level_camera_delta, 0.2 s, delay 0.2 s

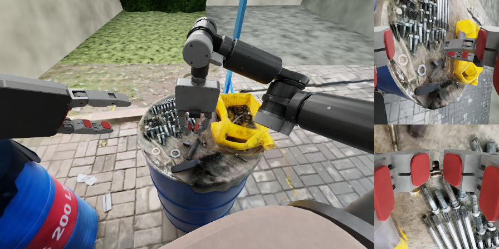R 18 542 477, -6 99 10, -99 -6 9, 15. L -229 355 384, 55 61 57, 65 -74 17, 106. Base. Head -24 47. Camera 572, -1 72 69, 100 1 0

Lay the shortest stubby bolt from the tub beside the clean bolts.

R501505499500500500499 L500500500500500500500 B500500500 E501500
